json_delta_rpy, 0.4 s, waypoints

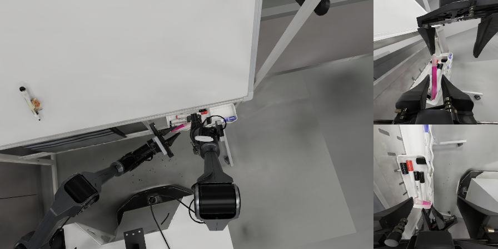R 275 -313 -98, 25 12 -96, -97 3 -25, 99. L 309 -240 -127, 38 -91 -17, -88 -30 -37, 25. Camera 115 -257 831, 22 -4 -98, -23 -97 -1

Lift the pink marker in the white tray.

{"right": {"position": {"x": -2.5, "y": -1.4, "z": -2.8}, "rotation": {"roll": 0.1, "pitch": 1.4, "yaw": 0.0}}, "left": {"position": {"x": 0.5, "y": -0.6, "z": -2.0}, "rotation": {"roll": -0.1, "pitch": 0.2, "yaw": -0.2}}}
